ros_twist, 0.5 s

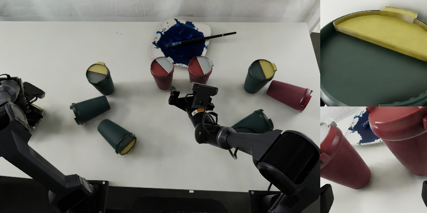R 367 -25 93, 83 28 -48, 4 -90 -44, 99. L 267 603 44, -17 35 -92, -41 -88 -25, 99. Camera -2 -13 843, 38 10 -92, 6 -99 -8

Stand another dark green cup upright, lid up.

right_twist: {linear: {x: 0.002, y: -0.247, z: 0.066}, angular: {x: 0.66, y: 0.73, z: -0.69}}
right_gripper: {position: 0.100}
left_twist: {linear: {x: 0.000, y: 0.000, z: -0.001}, angular: {x: 0.00, y: 0.01, z: -0.01}}
left_gripper: {position: 0.060}
